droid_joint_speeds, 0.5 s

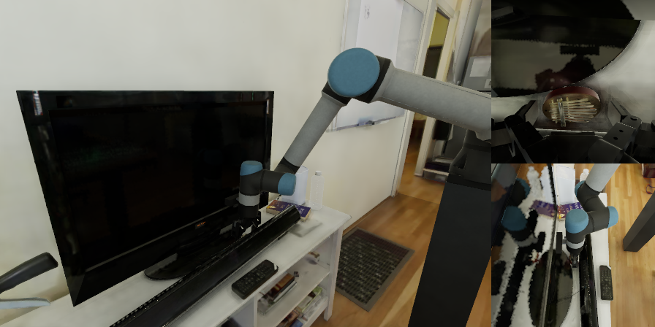R joints -153 -18 79 -154 -87 21, 564 447 325, 3 7 -100, 11 -99 -6, 85. Camera -6 985 868, 70 -66 -29, -69 -73 0

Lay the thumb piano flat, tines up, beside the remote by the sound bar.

[0.00, 0.00, 0.01, -0.02, 0.01, 0.00, 0.47]
